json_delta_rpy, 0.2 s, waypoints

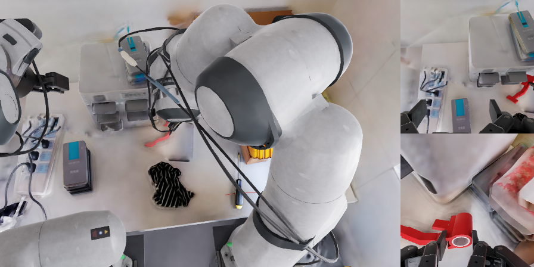R 443 -33 59, 34 25 -91, 75 -66 10, 39. L 345 278 377, 45 -1 -89, -1 -100 1, 89. Camera -91 5 934, 47 -11 -88, -12 -99 7

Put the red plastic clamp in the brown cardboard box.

{"right": {"position": {"x": -19.2, "y": -17.7, "z": 47.6}, "rotation": {"roll": 0.2, "pitch": -0.1, "yaw": -0.4}, "grip": 0.00}}
